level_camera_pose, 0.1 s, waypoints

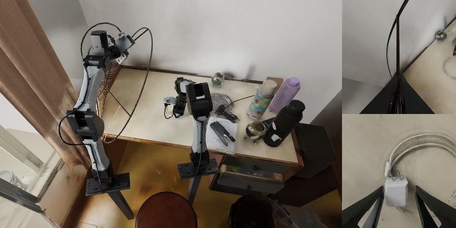R 43 947 778, -17 98 5, 19 -2 98, 63. L -210 533 848, 43 26 86, 62 61 -50, 6. Camera 969, 0 78 63, 100 0 0
R511737445483598505519498598063 L448633462543526586562561450006

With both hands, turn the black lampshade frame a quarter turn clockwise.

R511738443483599502519501598064 L447634462544526586561561450000
